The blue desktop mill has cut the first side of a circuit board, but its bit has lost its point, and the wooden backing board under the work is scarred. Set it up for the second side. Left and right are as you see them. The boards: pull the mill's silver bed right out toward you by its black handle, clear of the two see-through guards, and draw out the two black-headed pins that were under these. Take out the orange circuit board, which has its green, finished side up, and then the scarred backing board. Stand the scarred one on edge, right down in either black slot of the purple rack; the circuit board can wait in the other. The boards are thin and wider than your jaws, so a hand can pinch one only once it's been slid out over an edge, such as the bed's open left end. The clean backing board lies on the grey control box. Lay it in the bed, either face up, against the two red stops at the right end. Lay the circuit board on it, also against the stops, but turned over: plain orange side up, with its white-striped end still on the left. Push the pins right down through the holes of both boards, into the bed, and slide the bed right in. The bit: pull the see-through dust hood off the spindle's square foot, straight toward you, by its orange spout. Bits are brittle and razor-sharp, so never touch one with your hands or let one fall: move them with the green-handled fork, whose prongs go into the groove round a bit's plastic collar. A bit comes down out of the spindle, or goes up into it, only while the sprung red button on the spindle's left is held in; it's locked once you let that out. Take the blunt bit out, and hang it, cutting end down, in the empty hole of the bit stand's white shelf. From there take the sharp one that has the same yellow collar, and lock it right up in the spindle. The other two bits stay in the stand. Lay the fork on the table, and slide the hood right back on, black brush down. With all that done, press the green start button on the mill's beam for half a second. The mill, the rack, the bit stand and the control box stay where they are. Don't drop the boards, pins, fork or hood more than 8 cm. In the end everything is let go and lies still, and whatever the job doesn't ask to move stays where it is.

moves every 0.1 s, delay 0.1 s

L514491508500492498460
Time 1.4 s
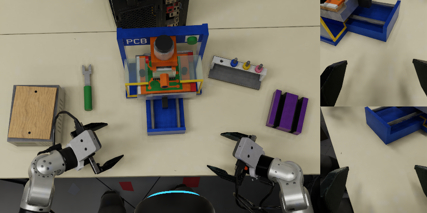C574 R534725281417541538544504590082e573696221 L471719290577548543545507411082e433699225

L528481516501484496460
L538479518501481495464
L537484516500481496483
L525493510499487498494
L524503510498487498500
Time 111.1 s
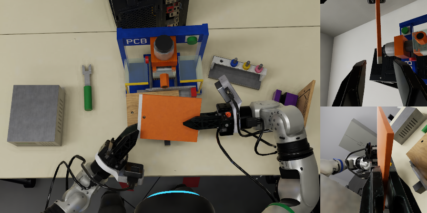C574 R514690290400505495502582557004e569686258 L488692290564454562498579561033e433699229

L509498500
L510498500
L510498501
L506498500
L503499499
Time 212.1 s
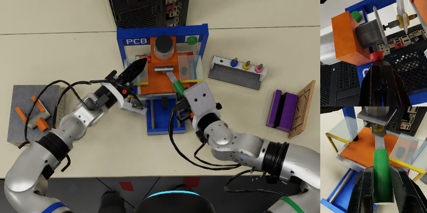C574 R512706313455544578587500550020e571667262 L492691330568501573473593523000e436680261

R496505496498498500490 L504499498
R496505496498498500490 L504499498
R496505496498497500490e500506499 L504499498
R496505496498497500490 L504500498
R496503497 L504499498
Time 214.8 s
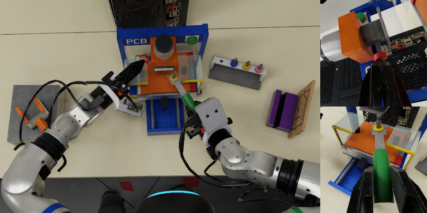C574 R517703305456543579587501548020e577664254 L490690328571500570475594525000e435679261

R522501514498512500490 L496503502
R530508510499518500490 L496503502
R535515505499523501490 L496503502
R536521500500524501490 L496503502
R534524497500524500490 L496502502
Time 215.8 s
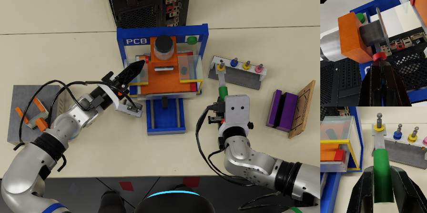C574 R536711312494544589600502505020e577669253 L490691328572500570476594525000e435679261

R507508510499503499490 L497501501
R505506509 L498500501
R503505508
R502505509
R502504508
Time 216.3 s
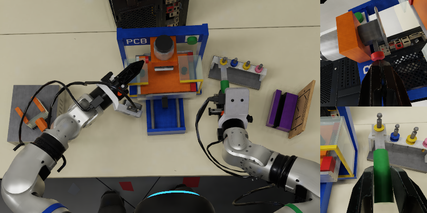C574 R537715317498545590600502501020e575672256 L490691328571501570475594524000e435679260

R502504508
R502504508
R501503507
R501502504
R502501501
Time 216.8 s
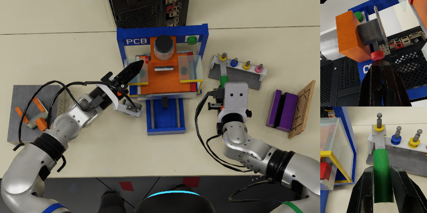C574 R537716320499545589600502501020e574673258 L490691328571501570475594524000e435679260

hold
hold
hold
hold
hold
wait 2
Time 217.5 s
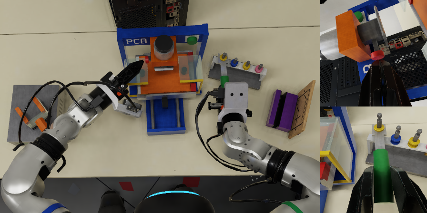C574 R538716320499545589600501501020e574673258 L490691328571501570475594524000e435679260

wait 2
R500502501
R500504501502500500490
R500506501
R500508500
R500509500
R500509499
R499509499
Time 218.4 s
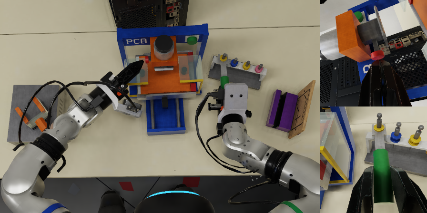C574 R538719321499544590600501501020e573675258 L490691328571501570475594524000e435679260

R500509499
R500507499
R500504499
R499503499
R499503499
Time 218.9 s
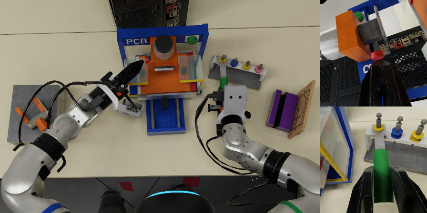C574 R538721321499543590600501501020e573676258 L490691328571501570475594524000e435679260

hold
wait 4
R500500493
R500500487
R499499483
R499499483
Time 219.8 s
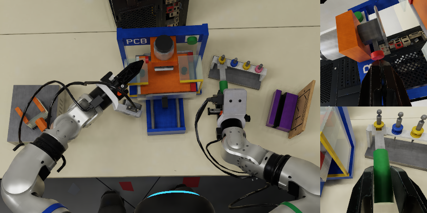C574 R538721318498543590600502501020e574677257 L490691328571501570475594524000e435679260

R499499483
R499498483
R499498489
R499499495
R509500496
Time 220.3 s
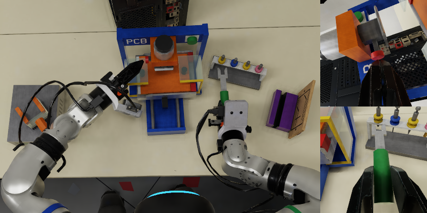C574 R538721312498543590600502501020e576676254 L490691328571501570475594524000e435679260

R519500494
R524500493
R520500494
R514500495
R512501496
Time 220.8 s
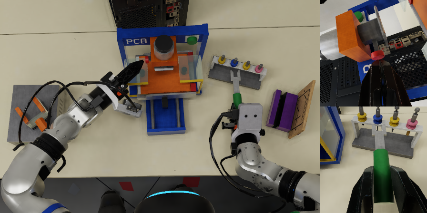C574 R546721310499543590600501501020e579672249 L490691328571501570475594524000e435679260

R513502496
R513502496
R512501496
R510501497
R509502500
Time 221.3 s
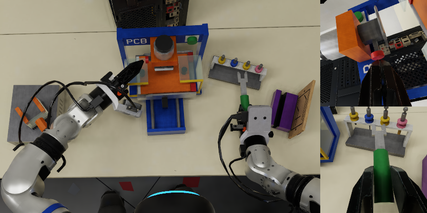C574 R551721309498543590600502501020e580670247 L490691328571501570475594524000e435679260

R508503503
R509503504
R506502503
R503501501
hold
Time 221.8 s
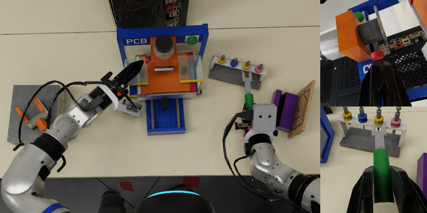C574 R553721310499543590600502501020e580669247 L490691328571501570475594524000e435679260

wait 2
R501500503
R501500506
R501499507
R501499507
R501499508
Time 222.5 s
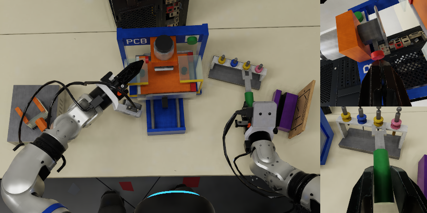C574 R553722312499544590600502501020e580670247 L490691328571501570475594524000e435679260

R500499507
R501499507
R501500508
R501500507
R501500507
